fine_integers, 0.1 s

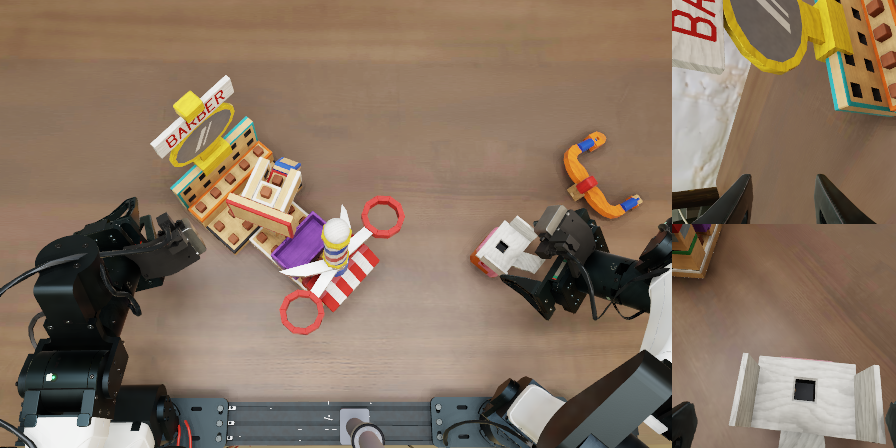R 227 -276 127, 43 62 -65, 81 -59 -3, 95. L 261 247 200, 87 -1 -50, -47 -33 -82, 32. Camera 32 -2 896, 29 -1 -96, 0 -100 1
22662,-27579,12653,-22700,-11389,-10187,9477,26059,24690,20047,-18846,13366,-11016,3175

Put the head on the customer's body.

23305,-27908,11942,-24127,-10900,-10021,9560,26067,24676,20047,-18846,13381,-11013,3202
